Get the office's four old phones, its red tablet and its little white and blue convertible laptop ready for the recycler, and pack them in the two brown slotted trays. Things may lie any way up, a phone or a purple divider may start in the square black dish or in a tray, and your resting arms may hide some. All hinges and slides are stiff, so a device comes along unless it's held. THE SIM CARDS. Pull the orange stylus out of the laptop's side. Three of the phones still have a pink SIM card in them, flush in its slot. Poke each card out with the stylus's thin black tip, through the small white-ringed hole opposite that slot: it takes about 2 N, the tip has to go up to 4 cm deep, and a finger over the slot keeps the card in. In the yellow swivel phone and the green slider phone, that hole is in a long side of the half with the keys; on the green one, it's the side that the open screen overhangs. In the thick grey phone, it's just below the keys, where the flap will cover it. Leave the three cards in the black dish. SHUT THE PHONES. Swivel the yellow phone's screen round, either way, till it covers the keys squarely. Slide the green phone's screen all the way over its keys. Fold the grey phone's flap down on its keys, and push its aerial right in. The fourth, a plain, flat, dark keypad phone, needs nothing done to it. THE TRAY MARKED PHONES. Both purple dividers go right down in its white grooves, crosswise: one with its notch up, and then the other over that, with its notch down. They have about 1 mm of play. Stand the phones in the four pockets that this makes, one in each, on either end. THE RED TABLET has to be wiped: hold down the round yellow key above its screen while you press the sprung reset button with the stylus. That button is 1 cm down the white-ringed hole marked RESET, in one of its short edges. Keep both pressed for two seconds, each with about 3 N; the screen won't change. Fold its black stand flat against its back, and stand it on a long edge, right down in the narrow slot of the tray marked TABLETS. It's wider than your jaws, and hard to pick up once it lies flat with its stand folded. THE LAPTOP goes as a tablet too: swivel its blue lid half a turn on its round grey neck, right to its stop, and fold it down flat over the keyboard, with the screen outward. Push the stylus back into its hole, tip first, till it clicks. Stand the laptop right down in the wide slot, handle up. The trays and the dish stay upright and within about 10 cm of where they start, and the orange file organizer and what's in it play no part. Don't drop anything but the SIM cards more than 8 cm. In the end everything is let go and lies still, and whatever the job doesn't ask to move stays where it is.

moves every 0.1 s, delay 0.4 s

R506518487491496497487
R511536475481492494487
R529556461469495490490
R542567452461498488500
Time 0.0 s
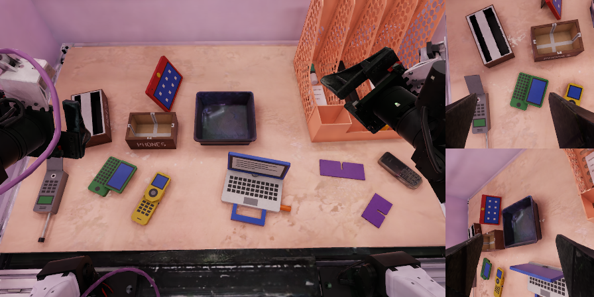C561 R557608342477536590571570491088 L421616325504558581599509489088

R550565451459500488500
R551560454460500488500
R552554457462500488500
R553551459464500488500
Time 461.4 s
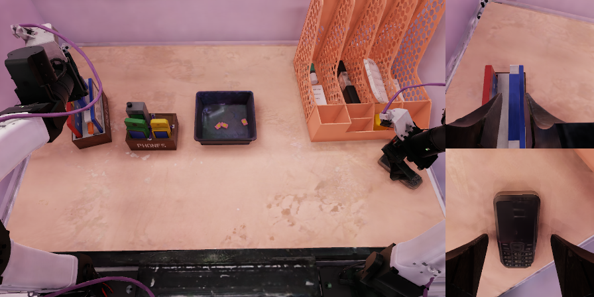C561 R620673331483596521575499566075 L405633372475539589596498528027

L501496491497500499500
L501495493
R500499499500500500460 L501498495
R500499499500500500460 L501501497
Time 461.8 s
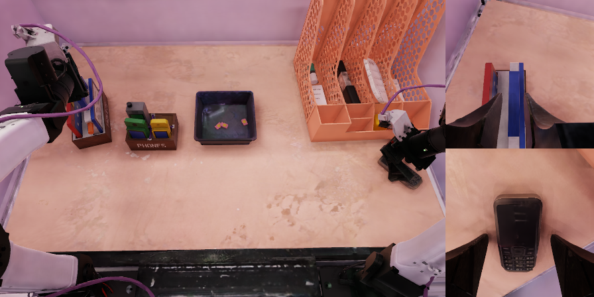C561 R620674331483597520575500566075 L405633371475541588596498528027

R500499499500500500460 L501504498
R500499500500500500460 L501504499
R500499500500500500460
R500499500500500500460
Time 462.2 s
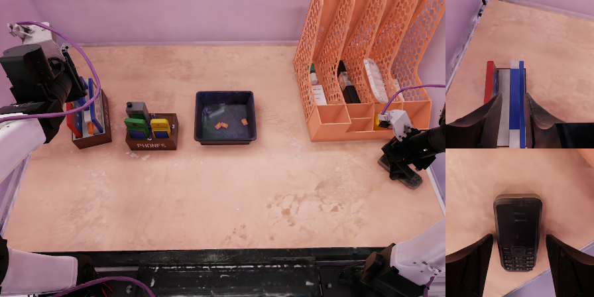C561 R620675331483597520575500566056 L405631369475541588596498528027

hold
hold
hold
hold
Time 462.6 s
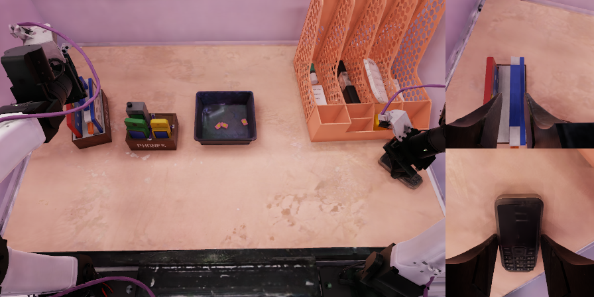C561 R620675331483597520575500566050 L406632369475543587596498528027

R497486500500502502490 L515496495496508497514
R495473501500505504490 L531494488491515493514
R485462510507507506490 L553486478486525489510
R476454522515508506490 L570480468483532486500
R456452525520507507490 L581474465484536485500
R440454523523506508490 L585474464485538485500
R428461518522505509490 L586479465486540486500
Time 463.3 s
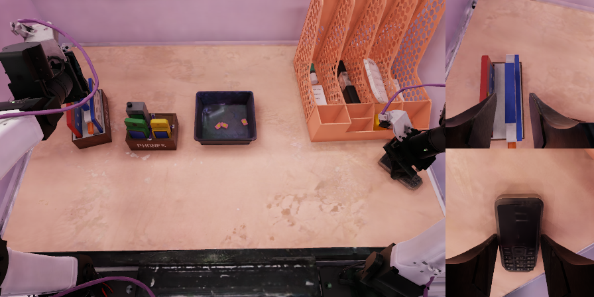C561 R619673330481597518577503564050 L409631368482547587597496523040

R426464518523506510490 L586483466487541486500
R429464524525508509490 L587490469489542486500
R431464527527510509490 L588497474490543486500
R430463529529510510490 L587513475489543487500
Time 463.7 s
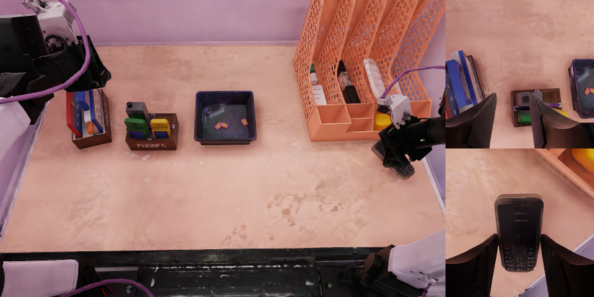C561 R607662334479593532580498560050 L431617363516553583598483492040

R430461531531511511490 L585521475489543488500
R429459532532511513490 L581530474489541488500
R428457534533511514490 L578534475489540488500
R426456534534510516490 L568539477489535490500
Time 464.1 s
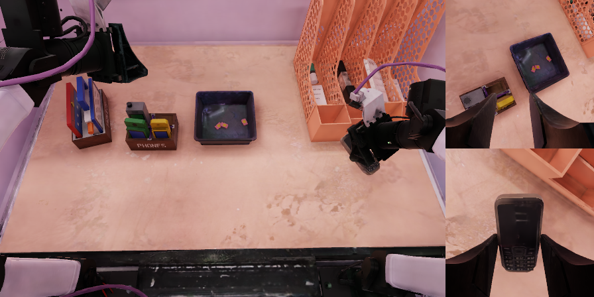C561 R582655335474584548581493558050 L457609358552551568585470457040

R425454533535510517490 L560541481490530492500
R424456530534510518490 L546534486494524493500
R424457528533510518490 L536526490497519493500
R425469523528507516490 L526522493498515494500
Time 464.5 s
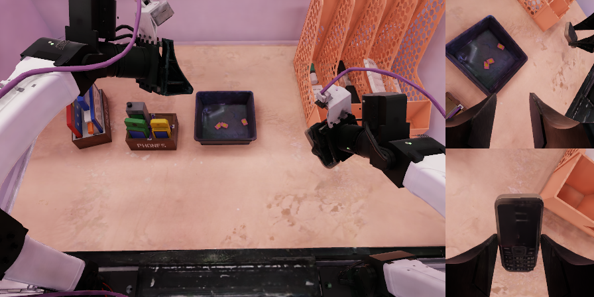C561 R558650337468570564583488555050 L482617352578551537560456434040

R426480518524505514490 L522522493498513495500
R438486513519503512490 L515518495498510496500
R448489511515502511490 L510513496499507497500
R468479513513503511490 L506507496499506497500
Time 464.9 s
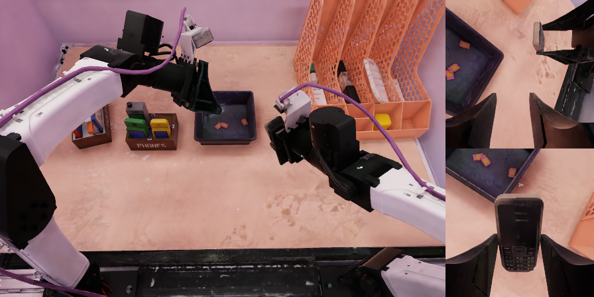C561 R532646339460551576583485553050 L497628348586549515543447427040

R481470516512504512490 L505504496500505497500
R489464518512505512490 L504505495499505498500
R491465517511504511490 L504505496499505498500
R491468515510504510490 L503506496499504498500
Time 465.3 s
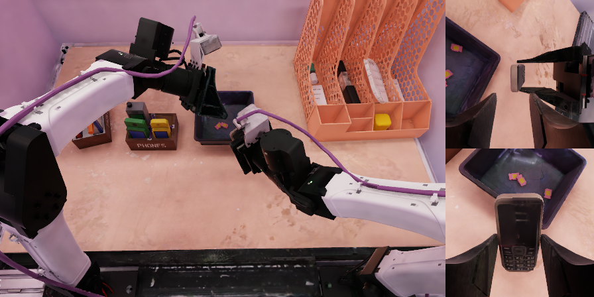C561 R513654337456545578581482556050 L500632348587548510539445426040

R492470514509503509490 L502506497499503499500
R492472513508503508490 L501503497
R493476510507501507490 L500502498
R495484506505501505490 L500502498
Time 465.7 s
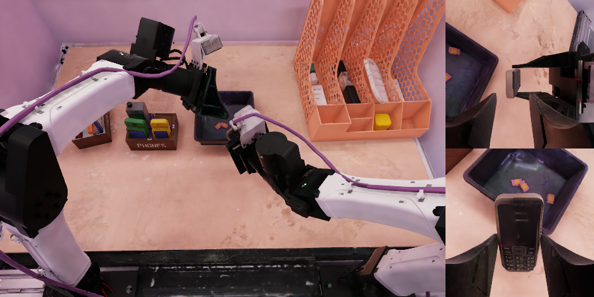C561 R512653338456541580582482554050 L501632348588547508536445425040

R498493502502500502490 L499502499
R500498501 L499502499
L499502499
L499502499
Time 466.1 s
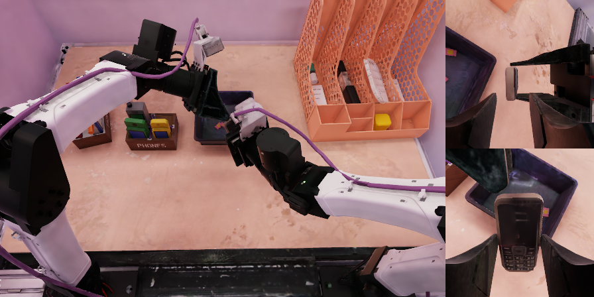C561 R510647341456534583585484551050 L501633347589546506534445424040

L499502499
L499502499
R501502499 L499502499
R501502499 L499502499
R500502498 L499502499
R500502498 L499502499
R500501498
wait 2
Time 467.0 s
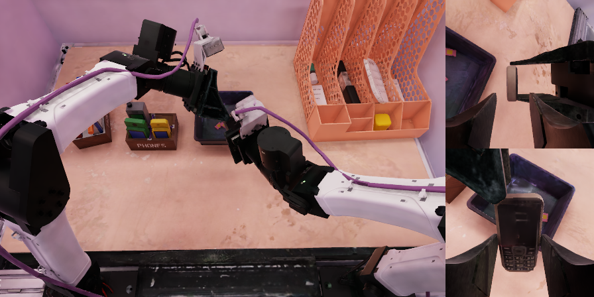C561 R509645341456531584585485550050 L501633347589546506534445424040

hold
hold
hold
L507503502
